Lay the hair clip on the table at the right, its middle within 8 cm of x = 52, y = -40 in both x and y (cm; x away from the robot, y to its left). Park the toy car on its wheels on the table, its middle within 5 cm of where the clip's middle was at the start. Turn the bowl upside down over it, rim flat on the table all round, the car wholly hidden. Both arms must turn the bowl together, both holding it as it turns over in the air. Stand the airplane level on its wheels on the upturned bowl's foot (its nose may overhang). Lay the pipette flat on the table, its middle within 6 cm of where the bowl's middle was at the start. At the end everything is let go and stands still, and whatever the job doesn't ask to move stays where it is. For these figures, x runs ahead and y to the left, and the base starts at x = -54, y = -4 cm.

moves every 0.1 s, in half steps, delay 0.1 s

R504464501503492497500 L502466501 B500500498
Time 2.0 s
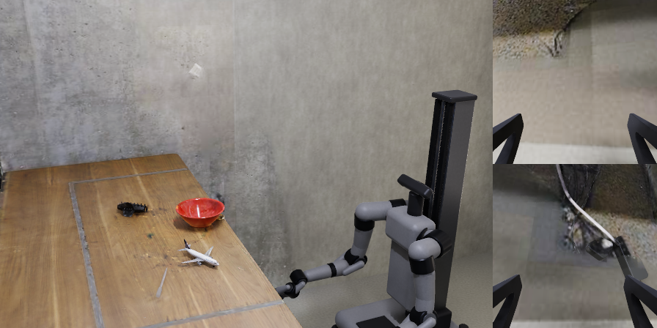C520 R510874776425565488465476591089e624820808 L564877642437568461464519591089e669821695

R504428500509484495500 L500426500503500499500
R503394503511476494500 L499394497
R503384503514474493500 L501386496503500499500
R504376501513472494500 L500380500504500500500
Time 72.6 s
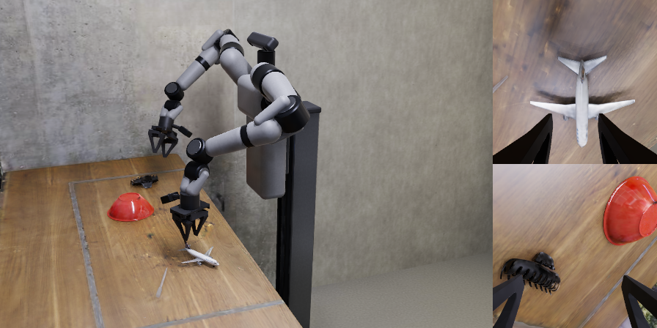C520 R418678752483586453471450419085e480579806 L460695616499600500567501574039e530600609

R504500500 L504502500
hold
hold
hold
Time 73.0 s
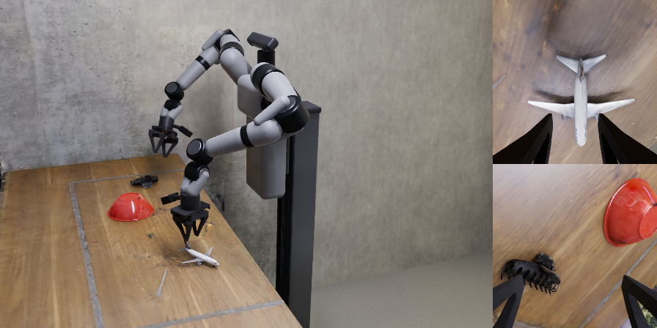C520 R418678752484587453471450418085e481579806 L460696616499600500567500575039e530600609

hold
L506528502500498500500
L512556503
L511566504
L507558509
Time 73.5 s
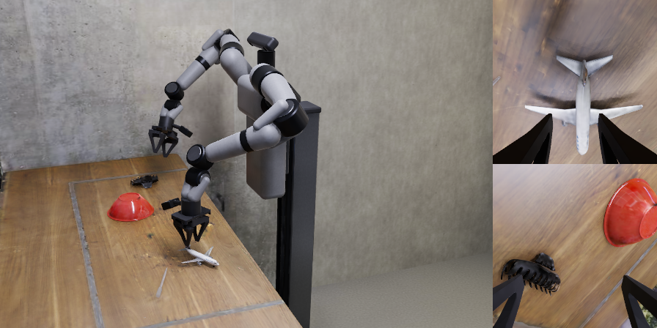C520 R418678752484587453471450418085e481579806 L462703615500600500566500576039e529603608

L498538506
L497528503
L497514501499498502495
L497506501499498502495
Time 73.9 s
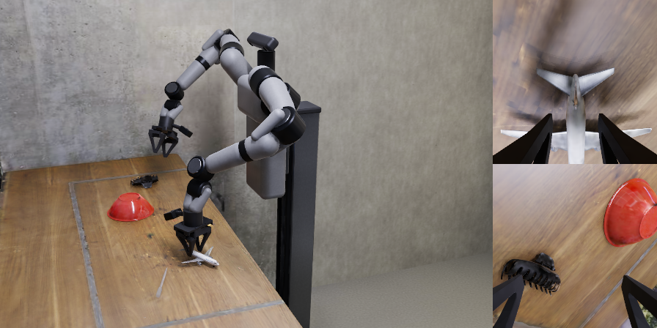C520 R418678752484587453471450418085e481579806 L462709616500600500566500575038e527607608

L496500500499500502490
L496500499499500502490
L497500501499500502490
L497500501500500500490
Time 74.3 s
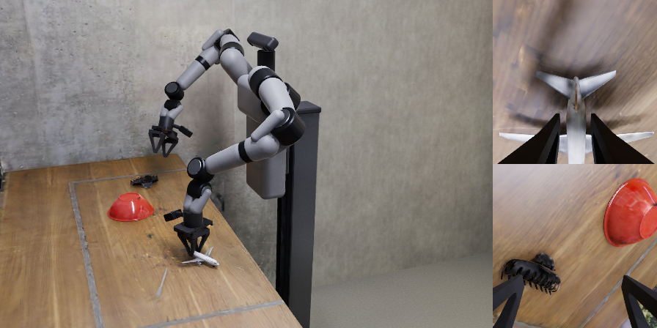C520 R418678752484587453471450418085e481579806 L462709616500600500566500575023e527608608

L498500499500500500490
L500498500500500500491
L501498498500500500492
L500498500500500500495
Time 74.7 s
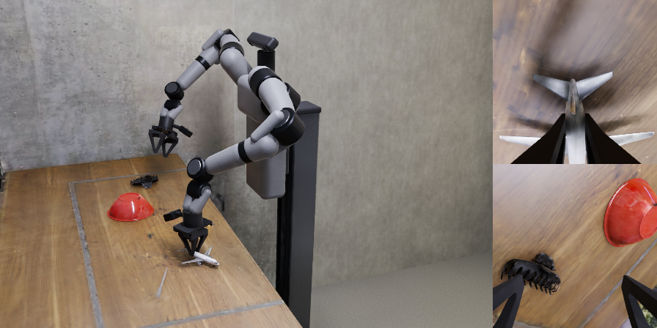C520 R418678752484587453471450418085e481579806 L461710616500600500566500575016e527608608

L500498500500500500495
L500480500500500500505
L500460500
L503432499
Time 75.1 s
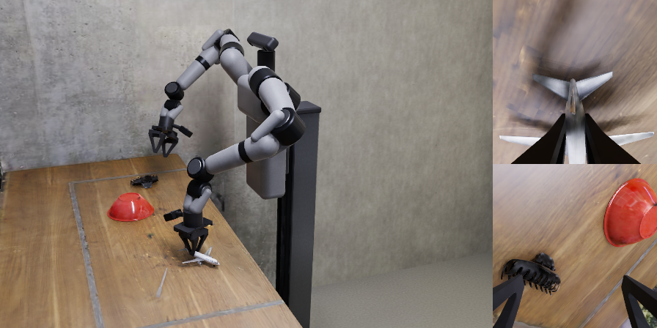C520 R418678752484587453471450418085e481579806 L462708616500600500566500576015e527607608

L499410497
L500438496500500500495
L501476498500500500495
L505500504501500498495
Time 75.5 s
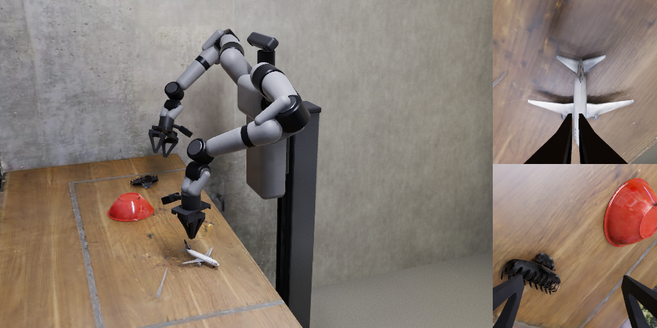C520 R418678752484587453471450418085e481579806 L460695615498600499566502575003e530599609

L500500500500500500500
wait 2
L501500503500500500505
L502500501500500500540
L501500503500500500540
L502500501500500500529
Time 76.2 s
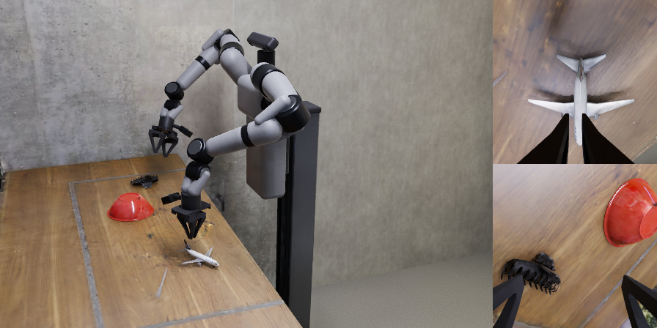C520 R418678752484587453471450418085e481579806 L461695615499600499566502575031e530599609

L502500501500500500508
hold
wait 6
L508528501
L516556502501498498500
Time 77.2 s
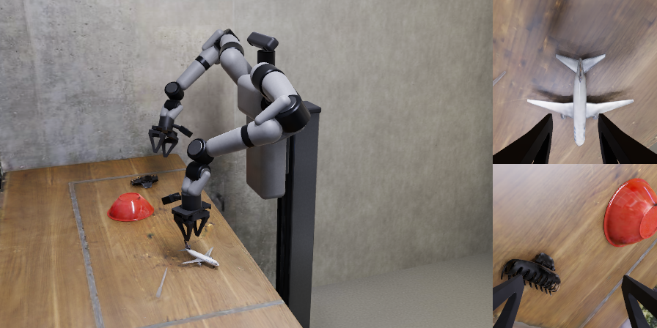C520 R418678752484587453471450418085e481579806 L461697615498600498566503575039e530600609

L517548505
L507540505
L495540502
L494536498
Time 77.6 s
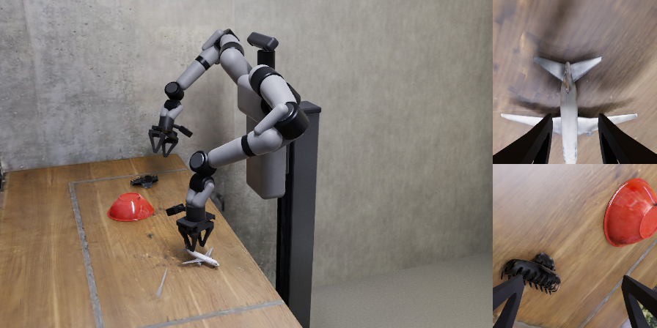C520 R418678752484587453471450418085e481579806 L464707616500600500564500576039e529605608

L497528501
L494510498500502500495
L494502498500502500495
L494496498499502502490
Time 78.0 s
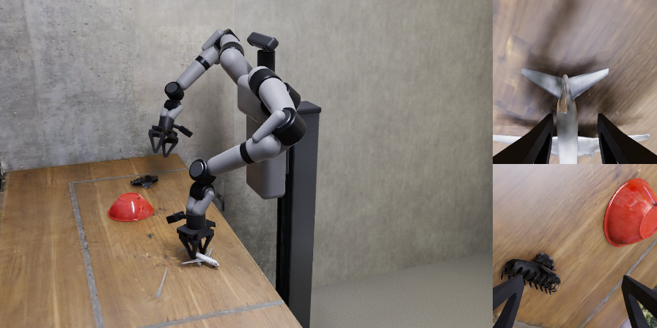C520 R418678752484587453471450418085e481579806 L464711616500600500565500576034e528608608

L494496500501500503490
L494496498500500500490
L497496497500500500490
L496496499500500500490
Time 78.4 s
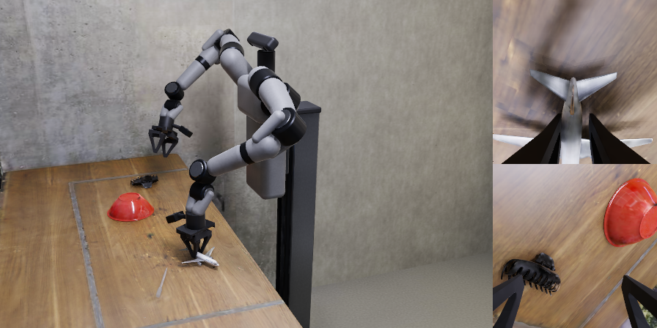C520 R418678752484587453471450418085e481579806 L464711616500600500565500576019e528608608

L499496497500500500491
L499496497500500500492
L498498499500500500495
L498498499500500500495
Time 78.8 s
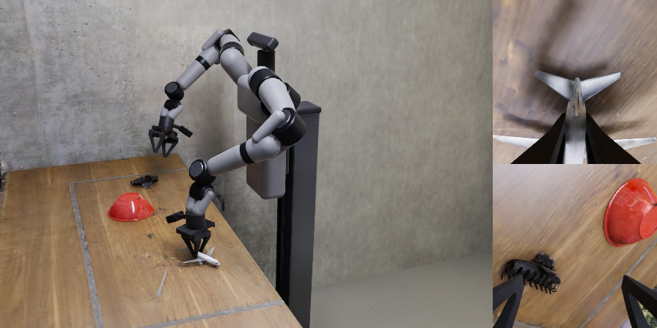C520 R418678752484587453471450418085e481579806 L464711616500600500565500576016e528608608

L499478497500500500505
L498460499
L499430497
L500412500
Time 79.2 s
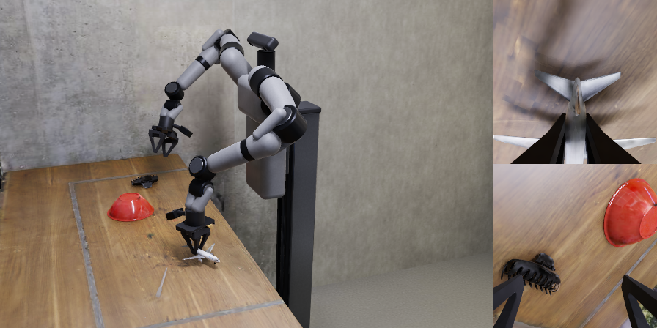C520 R418678752484587453471450418085e481579806 L463705616500600501565499576016e529605608

L501440498
L503480499
L507500505
L507502505
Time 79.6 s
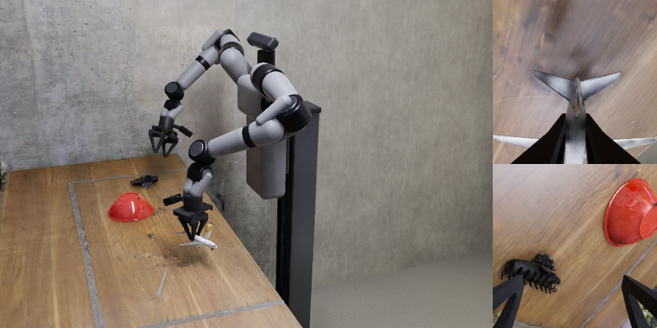C520 R418678752484587453471450418085e481579806 L462696615499600499565501576016e531599609

L507502505
L507502505
L506502502
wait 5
L484498519502510501500
L468496539504520501500
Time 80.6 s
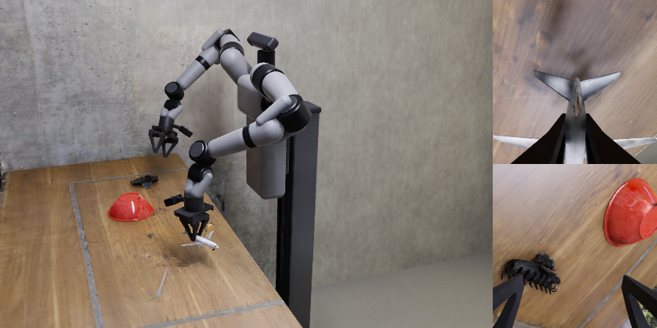C520 R418678752484587453471450418085e481579806 L463697616500600500566500576016e530599609

L452492556507530505500
L442486561506534507500
L455486545504526506500
L456488547502526505500
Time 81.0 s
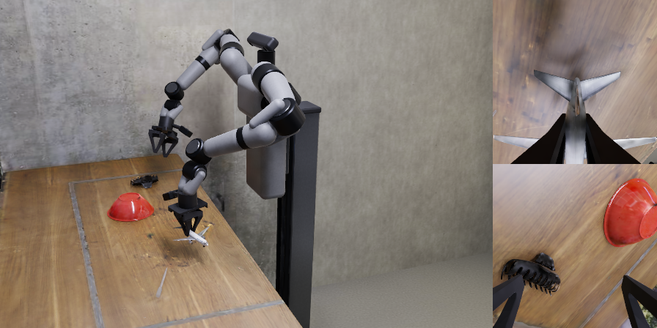C520 R418678752484587453471450418085e481579806 L456697627500600505579497561016e525602609

L452488550502532505500
L454488546502526505500
L455486543502526505500
L454488546501530503500
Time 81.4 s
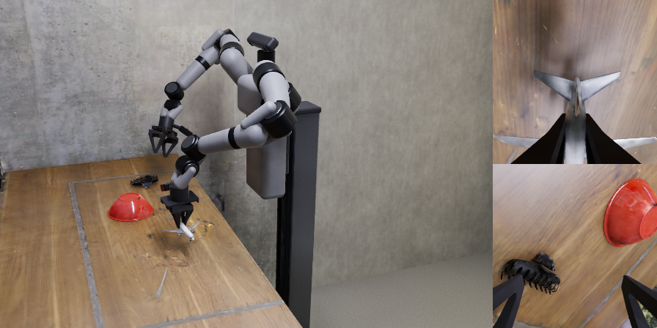C520 R418678752484587453471450418085e481579806 L449696636500600507589497546016e520604610

L458488542501526503500
L457486545500526504500
L455488549500532504500
L462488543500526504500
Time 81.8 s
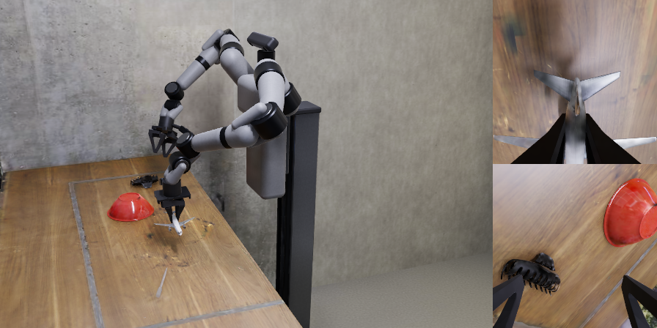C520 R418678752484587453471450418085e481579806 L442695645501600509596496527016e514605611

L460486547500526504500
L457486550499530502500
L462486543499526502500
L462484547500528504500
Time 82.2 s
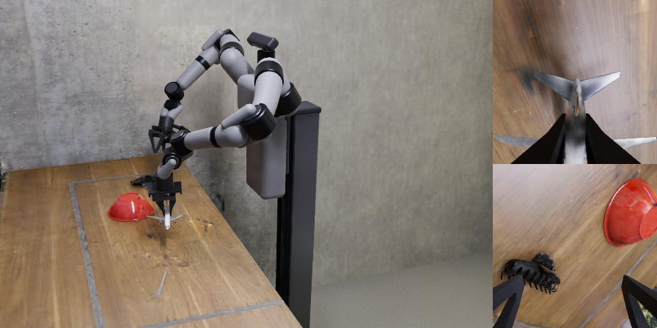C520 R418678752484587453471450418085e481579806 L436694655502599510600497509016e506606614

L461488551499532504500
L466488543499524504500
L464484548499526504500
L461486551497532503500
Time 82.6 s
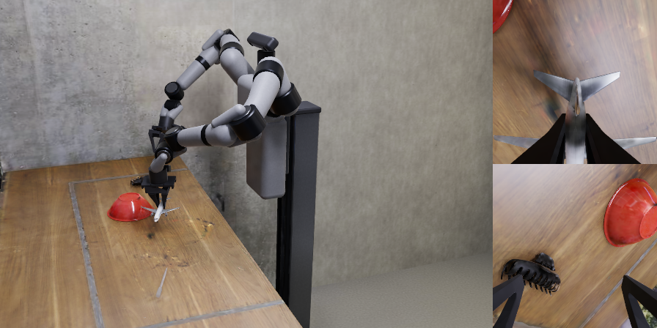C520 R418678752484587453471450418085e481579806 L431693664503600509600497492016e499608617

L465486544499526504500e467512517
L467486552499526504500e466512521
L460486553499530504500
L471488551499526502500
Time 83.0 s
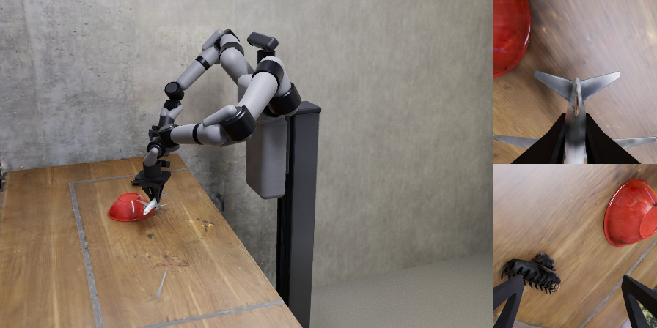C520 R418678752484587453471450418085e481579806 L425692673504600507596498472016e493609621

L471486553499526504500
L462486554496530505500
L467484547498524506500
L466482555500526506500
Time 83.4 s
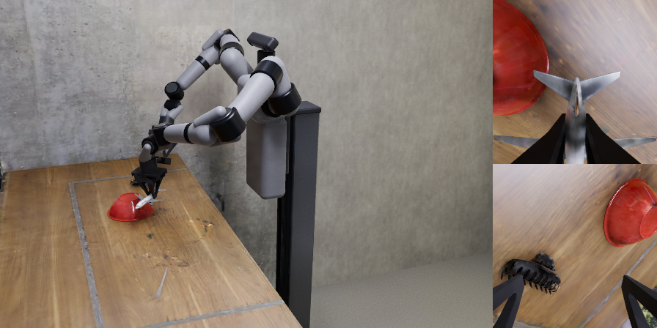C520 R418678752484587453471450418085e481579806 L421691682505600506590498457016e487611626

L461484556496530505500
L467486547496524505500
L470484555498526506500
L468488550498526506500
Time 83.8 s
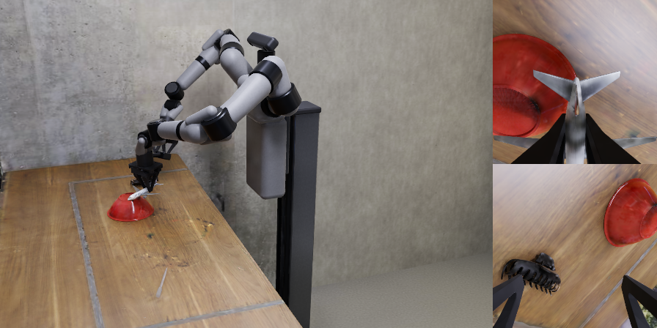C520 R418678752484587453471450418085e481579806 L416690692504600504582499442016e480613632

L466488549498524506500
L480488535499514504500
L485492526499512504500
L482494523499512504500
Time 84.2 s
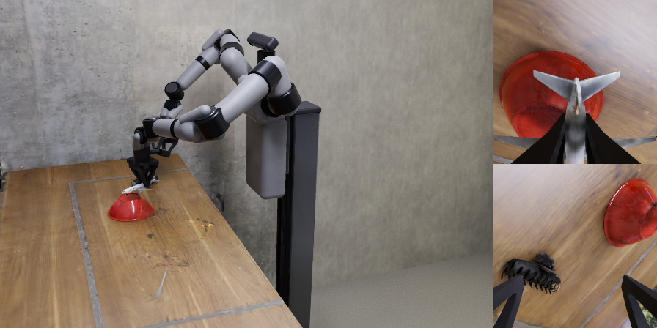C520 R418678752484587453471450418085e481579806 L412689700503600502573500431016e475614639

L482494525499512504500
L485490528499512504500
L488492521499510504500e488486521
L487492516499508504500e488484519
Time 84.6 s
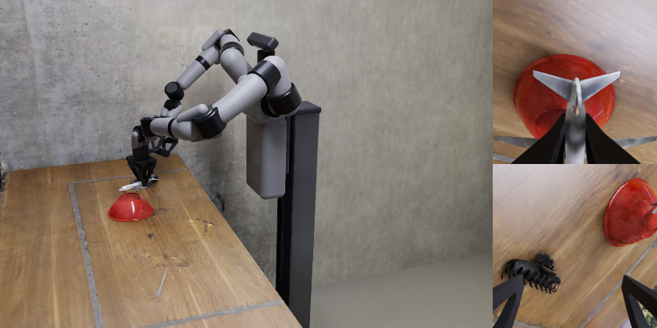C520 R418678752484587453471450418085e481579806 L410689703502600501568499427016e473614642

L485492516499508504500
L486490520500508504500
L488492521501508503500
L489492513
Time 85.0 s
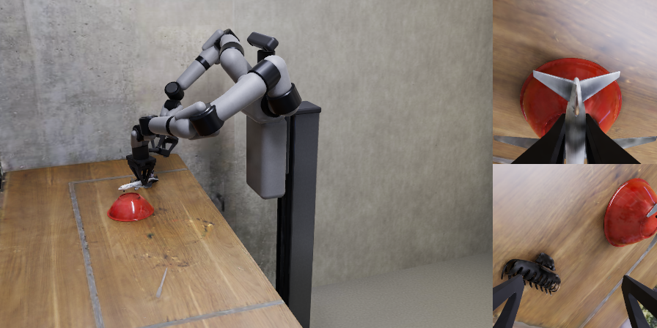C520 R418678752484587453471450418085e481579806 L409690706502600500564499423016e471613644

L489492506
L492492503
L492492503
L492494503
L492494503
L495494502
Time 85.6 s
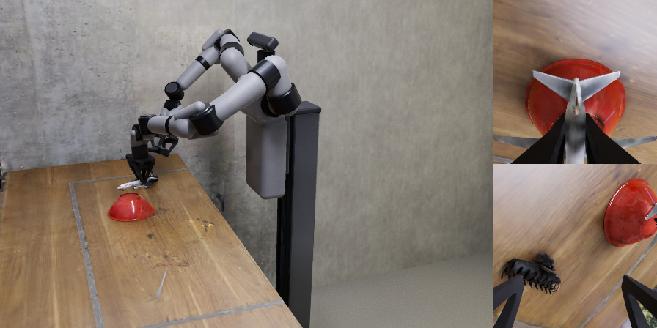C520 R418678752484587453471450418085e481579806 L408689707502600500563499423016e471613645

L497494503
L497496501
L497496501
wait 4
L498520495
L498540489
L502544488
